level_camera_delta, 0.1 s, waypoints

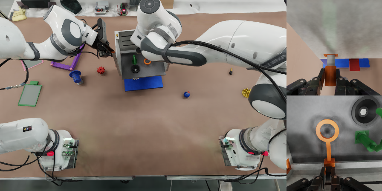R 12 694 554, -2 96 27, -99 1 -11, 12. L -189 721 531, 49 87 6, 12 0 -99, 22. Camera 935, -1 94 35, 100 1 0

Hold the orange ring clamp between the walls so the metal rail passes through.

R504500500499501499489 L497499500500500500478
